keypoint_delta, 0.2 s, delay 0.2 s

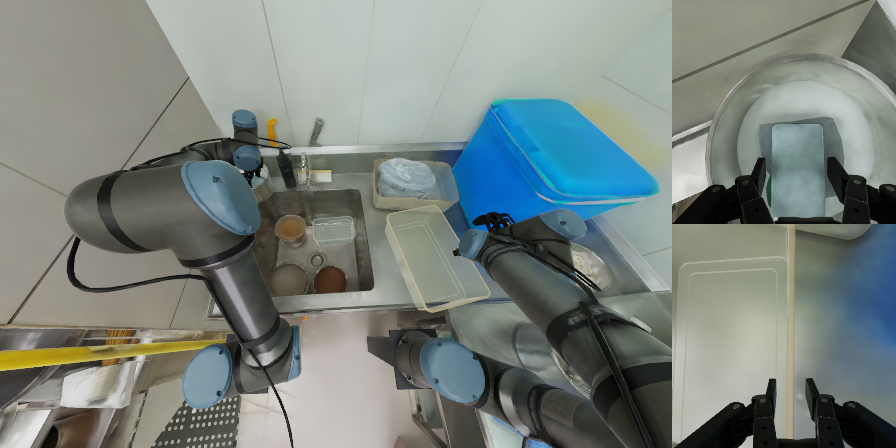R 476 672 264, -17 97 17, 96 12 25, 34. L -380 659 611, -28 96 4, 33 6 94, 67. Camera 753, 0 87 50, 100 0 0

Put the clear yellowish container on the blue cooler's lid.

R499505501505501500496500498 L499504501501501503498501495
